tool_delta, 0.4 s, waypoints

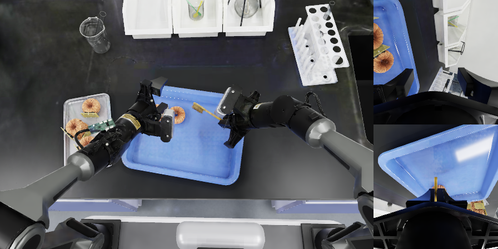R 56 744 300, -54 80 26, -47 -3 -88, 4. L -109 692 357, 44 44 78, 11 -89 44, 71. Camera 856, -6 93 36, 100 7 0

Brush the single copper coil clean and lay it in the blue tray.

R491473513525493520496 L558483513519520465501
